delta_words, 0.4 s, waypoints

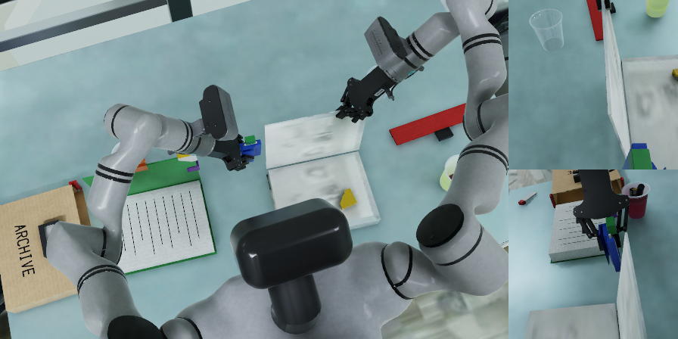R 178 999 507, -60 76 -27, -21 17 96, 3. L -18 1042 439, 56 81 19, 22 8 -97, 22. Camera 1194, 0 93 36, 100 0 0

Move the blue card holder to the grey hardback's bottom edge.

R tipaway 0 close 3 L right 4 down 10 tipaway 0 close 22
